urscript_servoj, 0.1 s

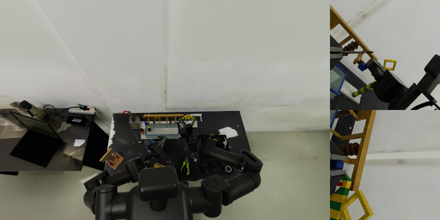R joints -44 -67 78 -124 -69 -3 -41, 483 -170 239, 90 27 -35, 29 -96 0, 15. L joints -16 39 -63 -140 6 44 28, 366 -40 260, 83 -53 -18, -54 -68 -50, 3. Camera 44 -28 1300, 46 -3 -89, -6 -100 0
servoj([-0.7760, -1.1761, 1.3551, -2.1671, -1.1966, -0.0485, -0.7163]) # right
rq_move(219) # right
servoj([-0.2760, 0.6777, -1.1025, -2.4463, 0.0981, 0.7704, 0.4943]) # left
rq_move(247) # left

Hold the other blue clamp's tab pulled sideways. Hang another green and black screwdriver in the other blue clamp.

servoj([-0.7738, -1.1812, 1.3548, -2.1683, -1.1973, -0.0524, -0.7197]) # right
rq_move(255) # right
servoj([-0.2128, 0.4978, -1.0051, -2.3445, 0.2172, 0.7335, 0.5478]) # left
rq_move(255) # left
